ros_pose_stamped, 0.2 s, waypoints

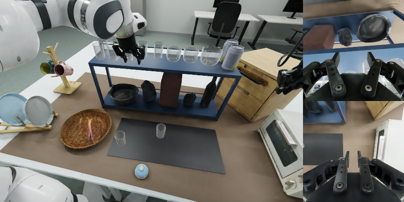R 438 -373 404, 26 2 -97, 5 -100 0, 22. L 555 231 390, 39 -1 -92, 4 100 0, 65. Camera -36 26 700, 72 13 -68, 19 -98 2
right_pose: {position: {x: 0.4381, y: -0.3728, z: 0.4042}, orientation: {x: -0.991, y: -0.025, z: -0.130, w: 0.005}}
right_gripper: {position: 0.0215}
left_pose: {position: {x: 0.5546, y: 0.2309, z: 0.3899}, orientation: {x: 0.018, y: 0.980, z: -0.002, w: 0.197}}
left_gripper: {position: 0.0648}

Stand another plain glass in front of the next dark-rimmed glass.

right_pose: {position: {x: 0.4382, y: -0.3728, z: 0.4042}, orientation: {x: -0.991, y: -0.024, z: -0.130, w: 0.005}}
right_gripper: {position: 0.0217}
left_pose: {position: {x: 0.5220, y: 0.2106, z: 0.3503}, orientation: {x: 0.056, y: 0.972, z: -0.014, w: 0.227}}
left_gripper: {position: 0.0645}
